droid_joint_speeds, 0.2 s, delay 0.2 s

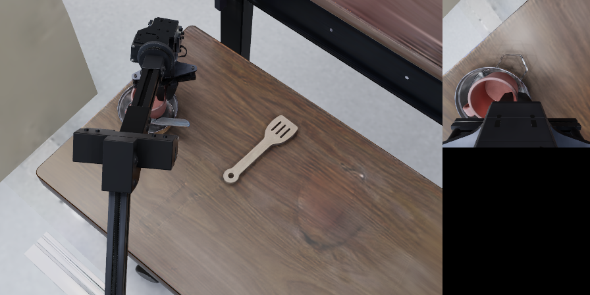R joints 36 51 -29 6 67 -20, 362 276 49, -5 6 -100, 80 -59 -8, 7. Camera 14 -150 922, 34 29 -89, 66 -75 0

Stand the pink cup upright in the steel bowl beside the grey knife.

[0.00, 0.01, 0.01, 0.00, -0.01, 0.03, 0.60]
